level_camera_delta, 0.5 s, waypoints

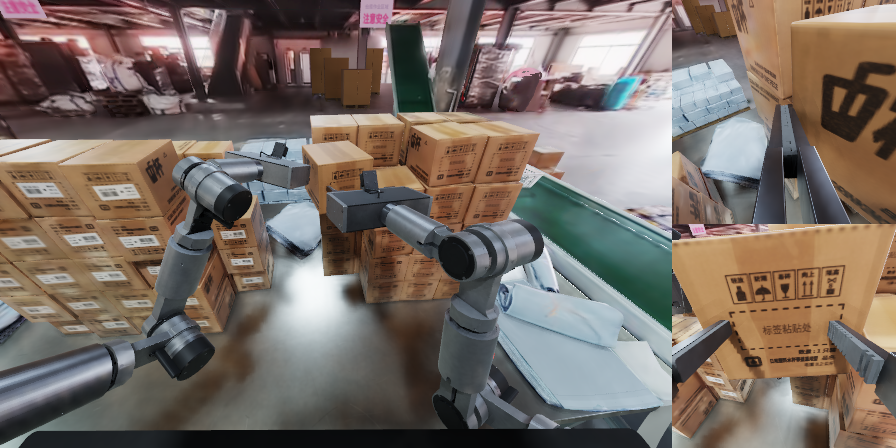R 24 231 458, -35 20 91, 94 9 34, 76. L -96 229 583, 37 30 88, 92 6 -40, 0. Base. Head 0 36. Camera 754, 0 58 81, 100 0 0

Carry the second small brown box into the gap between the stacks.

R495527500500499500501 L493528499500499501500 B500500500
